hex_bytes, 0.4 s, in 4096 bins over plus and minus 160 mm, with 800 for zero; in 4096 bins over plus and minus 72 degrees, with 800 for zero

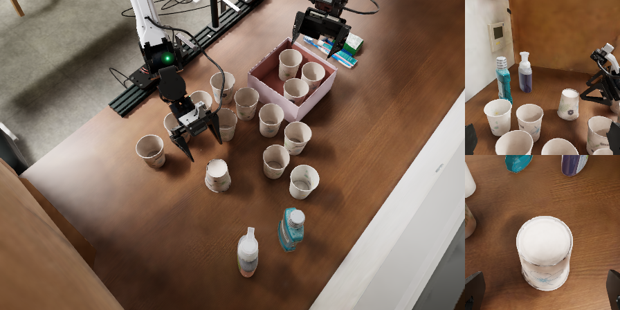R -68 761 409, 46 60 -65, -81 0 -58, 81. L 193 620 617, -45 1 -89, -89 -3 45, 91. Camera 871, 0 89 46, 100 0 0

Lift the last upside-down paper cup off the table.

7D98199497F97F681028E8008008008008008000A2
